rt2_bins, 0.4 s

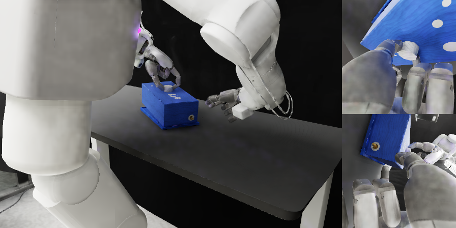R 371 -197 91, -35 87 -35, -85 -14 50, 25, tips -41 -82 195, -38 -113 194, -19 -80 97, 0 -82 92, 20 -87 81. L 383 -1 119, -9 -22 -97, 90 -44 1, 30, tips -43 81 196, -42 120 197, -17 78 100, 1 80 93, 21 82 84. Camera -416 -699 347, 73 62 -30, 65 -76 0

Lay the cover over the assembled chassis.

0 128 128 128 128 128 128 184 128 128 128 128 128 128 128 128 128 128 128 128 128 128 128 129 129 126 124 131 128 255 128 128 128 128 128 128 128 128 128 128 128 128 128 128 128
